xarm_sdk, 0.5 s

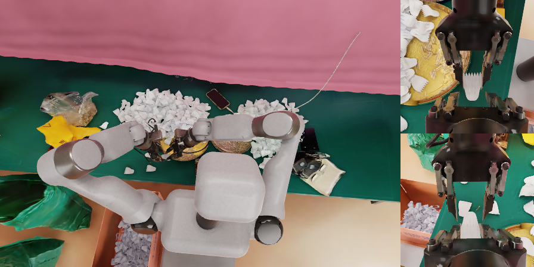R 320 211 121, -15 59 -79, 97 25 0, 32. L 316 230 125, 7 -28 -96, -97 -24 0, 45. Camera -116 31 1236, 46 2 -89, 8 -100 2
right.set_servo_cartesian([320.3, 211.3, 121.1, -179.9, -37.8, 104.3])
right.set_gripper_position(305)
left.set_servo_cartesian([315.8, 229.7, 125.3, -179.8, -16.9, -76.0])
left.set_gripper_position(440)

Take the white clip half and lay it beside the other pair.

right.set_servo_cartesian([320.2, 211.1, 121.1, -179.8, -37.8, 104.3])
right.set_gripper_position(239)
left.set_servo_cartesian([315.1, 230.1, 125.0, -179.7, -16.9, -76.0])
left.set_gripper_position(243)
